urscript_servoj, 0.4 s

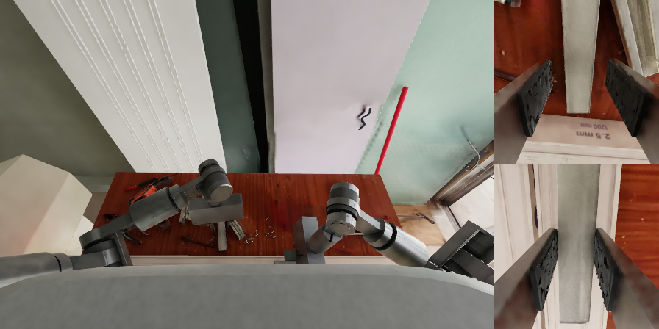R joints 134 -75 -145 -106 52 107 -21, 260 -145 86, 0 16 -99, 100 -1 0, 25. L joints -113 -101 152 -79 -23 102 -72, 391 91 43, -13 -1 -99, 13 -99 0, 42. Torso joints 370. Base. Head 0 52. Camera 62 -2 855, 61 0 -79, -1 -100 0
servoj([2.3409, -1.3146, -2.5296, -1.8528, 0.9098, 1.8698, -0.3648]) # right
rq_move(186) # right
servoj([-1.9773, -1.7562, 2.6487, -1.3787, -0.4048, 1.7744, -1.2646]) # left
rq_move(142) # left
set_torso([0.370])
set_base([0.000, 0.000, 0.0000])
set_head([0.0002, 0.8994])

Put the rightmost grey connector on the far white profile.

servoj([2.2967, -1.3044, -2.5410, -1.8142, 0.8600, 1.8157, -0.4135]) # right
rq_move(130) # right
servoj([-1.9449, -1.7733, 2.6216, -1.3156, -0.3520, 1.7294, -1.2060]) # left
rq_move(255) # left
set_head([-0.0001, 0.8980])
